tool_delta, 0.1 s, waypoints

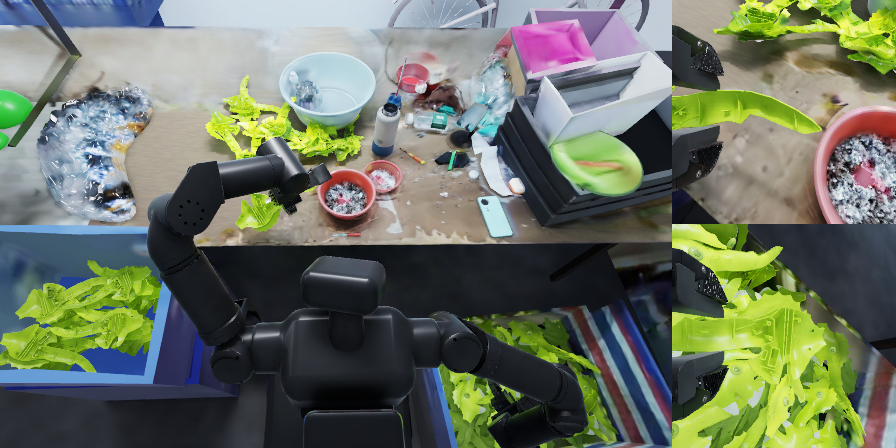R 618 1384 116, 33 79 51, 66 20 -73, 36. L -151 942 622, -20 87 44, 50 48 -72, 36. Camera 1073, 2 87 49, 100 -2 0

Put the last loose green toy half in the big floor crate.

R494508507496499503474 L500500500500501501473
